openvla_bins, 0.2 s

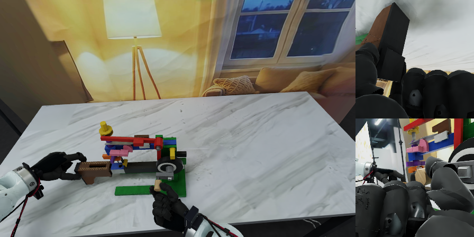R -61 203 574, -27 -92 29, 89 -36 -28, 17, tips 19 -131 199, 27 -143 195, -1 -111 118, 8 -116 107, 22 -114 97. L -354 189 699, 74 46 49, -3 -70 71, 36, tips -17 133 200, -7 168 193, -10 125 107, -2 127 93, 8 125 80. Camera 704, -2 -72 -70

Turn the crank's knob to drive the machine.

128 128 128 128 128 128 0 128 128 128 128 128 128 128 128 128 128 128 128 128 128 128 131 128 128 128 128 128 0 128 128 128 128 128 128 128 128 128 128 128 128 128 128 128
